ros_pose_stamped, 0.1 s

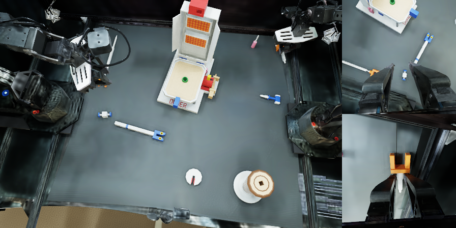R 329 -386 16, 10 1 -99, 22 -98 1, 13. L 31 230 210, 18 -50 -85, -94 -35 0, 27. Camera -305 21 802, 38 2 -93, 9 -100 1
right_pose: {position: {x: 0.3289, y: -0.3861, z: 0.0163}, orientation: {x: -0.993, y: -0.109, z: -0.053, w: 0.001}}
right_gripper: {position: 0.0132}
left_pose: {position: {x: 0.0309, y: 0.2297, z: 0.2102}, orientation: {x: 0.790, y: -0.548, z: 0.225, w: 0.158}}
left_gripper: {position: 0.0270}

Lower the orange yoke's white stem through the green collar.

right_pose: {position: {x: 0.3351, y: -0.3710, z: 0.0569}, orientation: {x: -0.989, y: -0.130, z: -0.073, w: 0.014}}
right_gripper: {position: 0.0000}
left_pose: {position: {x: 0.0349, y: 0.2065, z: 0.2326}, orientation: {x: 0.791, y: -0.532, z: 0.257, w: 0.161}}
left_gripper: {position: 0.0465}
